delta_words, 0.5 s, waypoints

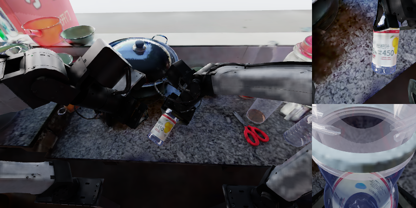R 47 454 328, -33 93 18, 82 37 -43, 64. L -81 331 272, 35 83 44, 79 -2 -61, 98. Camera 566, -2 75 66, 100 3 0

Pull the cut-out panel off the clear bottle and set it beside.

R right 18 down 33 near 3 tipnear 14 cw 7 tipleft 1 close 7 L right 50 down 56 away 6 tipaway 3 cw 4 tipright 2
